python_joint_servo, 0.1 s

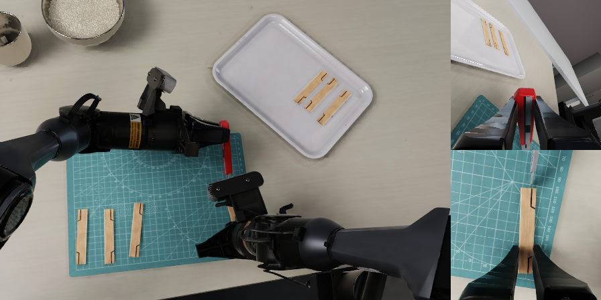R joints 68 88 -22 -24 22 77, 130 -137 15, 25 2 -97, 9 -100 1, 13. L joints -40 125 -68 71 -65 -86, 286 -120 81, -8 -97 -23, -63 -13 76, 16. Camera -2 -1 850, 31 -15 -94, -16 -98 10
right.servo_j([1.181, 1.542, -0.377, -0.420, 0.378, 1.339])
right.gripper.move(0.013)
left.servo_j([-0.695, 2.180, -1.180, 1.231, -1.129, -1.499])
left.gripper.move(0.016)

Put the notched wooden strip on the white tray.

right.servo_j([1.179, 1.547, -0.377, -0.412, 0.386, 1.330])
right.gripper.move(0.000)
left.servo_j([-0.695, 2.180, -1.180, 1.231, -1.127, -1.499])
left.gripper.move(0.000)
